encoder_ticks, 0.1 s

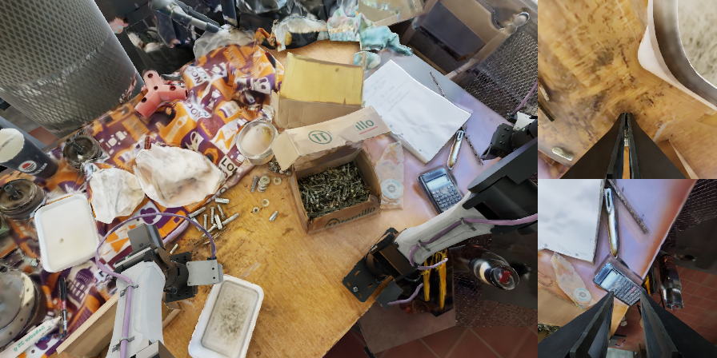R joints -94 108 93 -72 -1 -22, -21 -593 142, 2 -4 -100, -95 -31 0, 34. L joints -14 114 69 -53 9 109, 293 128 14, -17 -11 -98, -83 55 8, 4. Camera 146 3 794, 25 -24 -94, -69 -72 0
981,3278,3102,1226,2035,1802,34,1884,3343,2834,1440,2147,3294,4

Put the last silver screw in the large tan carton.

981,3278,3102,1226,2035,1802,34,1885,3327,2836,1433,2139,3293,0
